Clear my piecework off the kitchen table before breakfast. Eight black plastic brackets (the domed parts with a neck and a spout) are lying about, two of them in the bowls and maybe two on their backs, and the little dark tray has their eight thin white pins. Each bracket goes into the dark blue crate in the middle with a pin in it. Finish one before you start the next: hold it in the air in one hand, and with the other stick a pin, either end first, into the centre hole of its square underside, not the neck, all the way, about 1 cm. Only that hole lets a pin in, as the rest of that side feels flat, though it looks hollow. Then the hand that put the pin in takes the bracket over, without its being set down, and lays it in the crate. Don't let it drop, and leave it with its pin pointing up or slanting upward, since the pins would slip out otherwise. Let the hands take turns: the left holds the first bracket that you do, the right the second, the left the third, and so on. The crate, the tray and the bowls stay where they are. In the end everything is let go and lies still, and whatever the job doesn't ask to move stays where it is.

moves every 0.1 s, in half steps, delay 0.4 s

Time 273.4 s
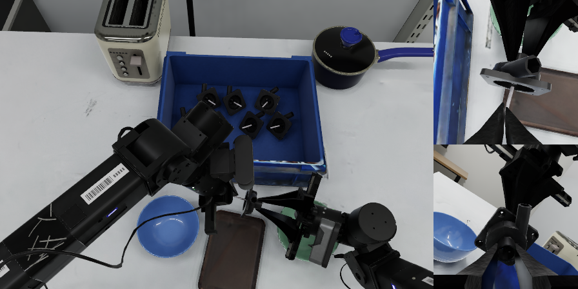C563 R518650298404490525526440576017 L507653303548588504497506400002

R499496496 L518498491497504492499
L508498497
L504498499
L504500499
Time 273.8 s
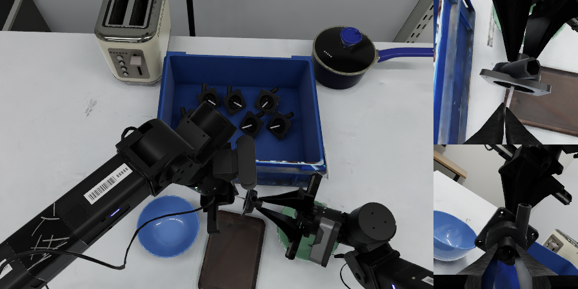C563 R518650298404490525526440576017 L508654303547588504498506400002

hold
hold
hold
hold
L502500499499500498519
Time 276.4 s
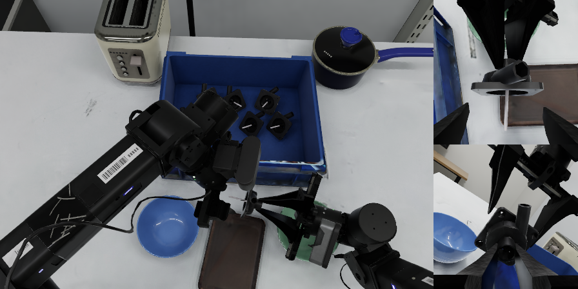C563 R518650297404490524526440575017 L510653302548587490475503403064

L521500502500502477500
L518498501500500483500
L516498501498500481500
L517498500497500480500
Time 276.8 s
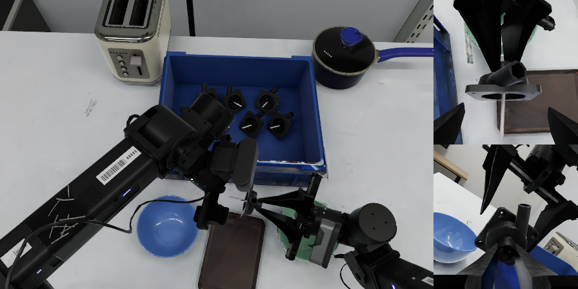C563 R518650297404490524526440575017 L511655301554583487475502403072

L514496499500498483500
L513496500499498486500
L511496502498498487500
L510498503498498491460
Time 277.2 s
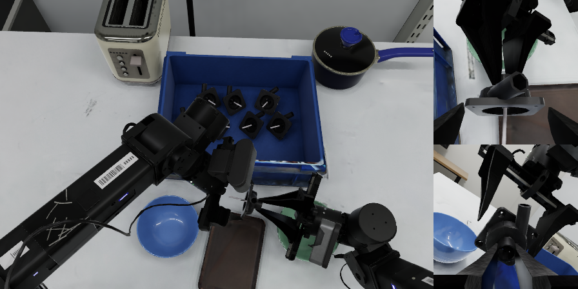C563 R518650297404490524526440575017 L514655301563576486474504404072

L504496502502498496460
L501496502502498499460
L501496504502500499460
L501496504502500499460
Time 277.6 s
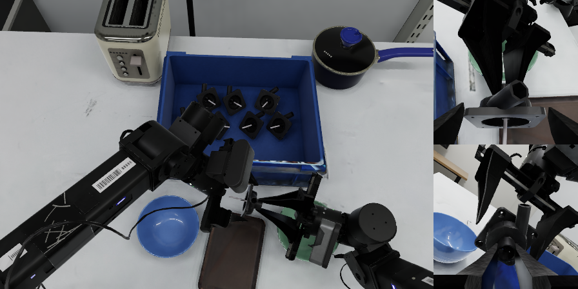C563 R518650297404490524526440575017 L516655300569570485474504403065

L501496502502500499460
L501496502
hold
hold
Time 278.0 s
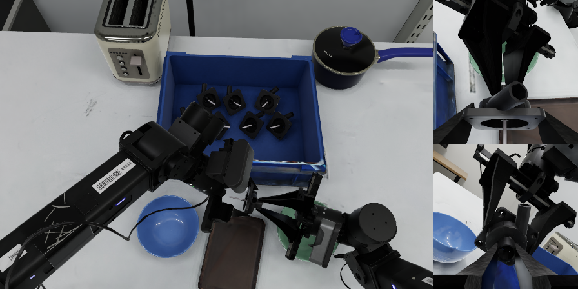C563 R518650297404490525526439575017 L516655300570570485475504403054

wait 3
R500500500500500500524
R500500500500500500524
R500500500500500500519
L499506498
L498508497
L498506497
L499506498
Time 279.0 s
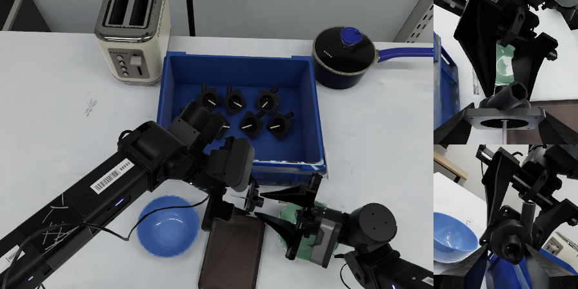C563 R518650297404490525526439575038 L517654301571569486475506403054

R512502496 L485500504
R524502495 L472496506
R531500492497502500500 L472486509498496501490
R534496489496506501500 L479476508498492501490
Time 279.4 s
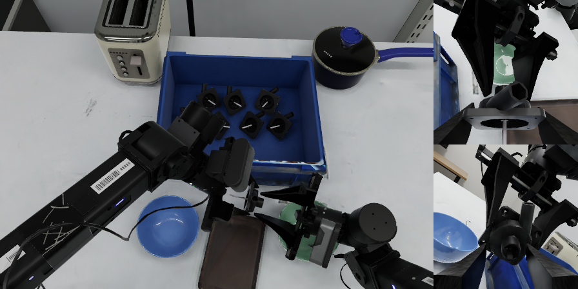C563 R518650297404490525526439575039 L517654301571569486475506403054

R545498486483514500500 L484472525495480506490
R555498486474522499500 L482472539491468512490
R565498486469526498500 L485482556489462516490
R570502487464526499500 L486490565489460516490
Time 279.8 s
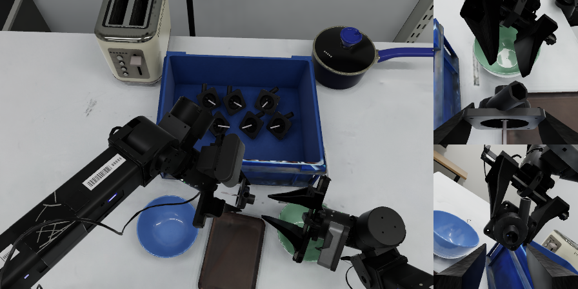C563 R522650296404490526527440575039 L512653302570570486477504403054

R546506491474516499500 L491498544494472512490
R542506486472514499500 L495498546494472512490
R558496481472520499500 L498498561491466514490
R542494486480514500500 L499502546493474510490
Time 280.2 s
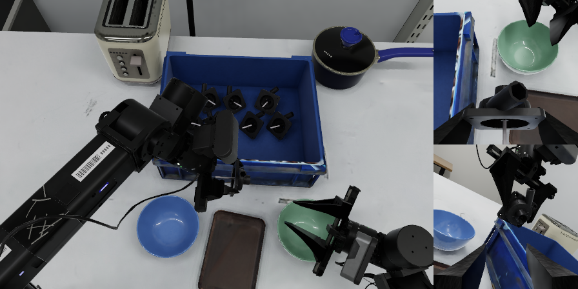C563 R534647293409493540538449577039 L509648311568574496495499400054

R538502484476514501500 L495504546493472510490
R550494483474520499500 L497498560491468512490
R551490482472524499500 L498498577491460514490
R541496482470522500500 L494502575489458518490
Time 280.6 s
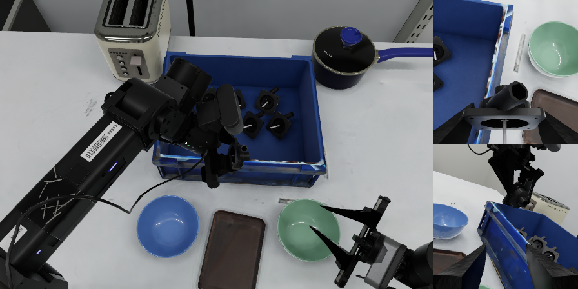C563 R544647291415501552548461579039 L509648321562578504514495401054

R531498484477516500500 L493504568489458518490
R522498486487510500500 L491506562488458517490
R507498490 L490530540488458517490
R500496493 L490556523488458517490
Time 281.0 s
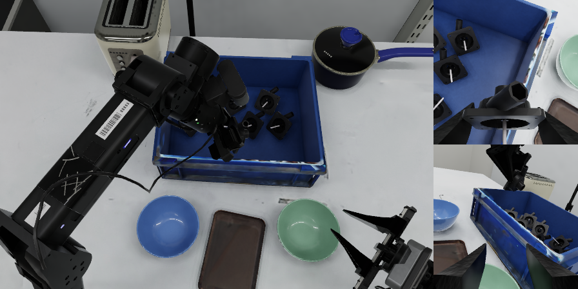C563 R554647290423511563560474576039 L508647332555582512534491406054

R498494497 L492570516490456517490
R498492497 L500570517494458515490
R498492497 L499566518495458514490
R499492498 L498568517495458514490
